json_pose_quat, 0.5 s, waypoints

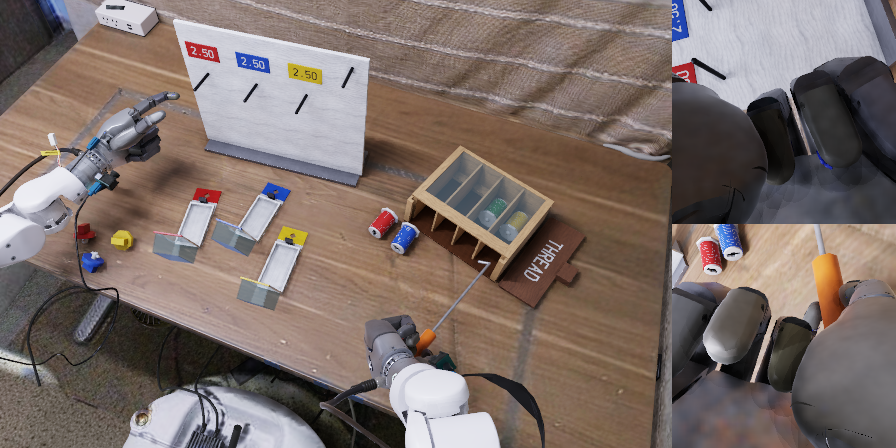R 415 -355 62, 57 -43 -70, -35 -90 27, 18, tips -12 -153 232, -9 -175 232, 4 -138 136, 28 -137 128, 37 -151 114. L 664 208 173, 40 -90 16, 84 29 -47, 95, tips -67 117 222, -70 226 219, -24 140 125, -1 144 121, 16 150 113. Camera 84 -330 901, 52 18 -84, 33 -94 0
{"right": {"position": [0.415, -0.355, 0.062], "rotation": [0.190, 0.914, -0.120, 0.338], "gripper": 0.018, "thumb": [-0.012, -0.153, 0.232], "index": [-0.009, -0.175, 0.232], "middle": [0.004, -0.138, 0.136], "ring": [0.028, -0.137, 0.128], "little": [0.037, -0.151, 0.114]}, "left": {"position": [0.664, 0.208, 0.173], "rotation": [0.519, 0.210, 0.612, -0.558], "gripper": 0.095, "thumb": [-0.067, 0.117, 0.222], "index": [-0.070, 0.226, 0.219], "middle": [-0.024, 0.140, 0.125], "ring": [-0.001, 0.144, 0.121], "little": [0.016, 0.150, 0.113]}}

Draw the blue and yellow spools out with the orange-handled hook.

{"right": {"position": [0.459, -0.373, 0.062], "rotation": [0.195, 0.914, -0.112, 0.337], "gripper": 0.000}}
